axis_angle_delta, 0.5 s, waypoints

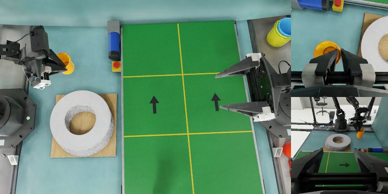R -7 -183 273, -3 99 -12, 100 3 2, 67. L 143 262 102, 11 -57 -82, -98 -17 -1, 5. Camera -160 -4 769, 28 0 -96, -4 -100 -1

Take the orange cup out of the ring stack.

right position: 0.0 0.0 0.0
left position: 0.2 0.0 -2.6; rotation: -0.01 0.62 0.79 0.5; gripper: 0.0
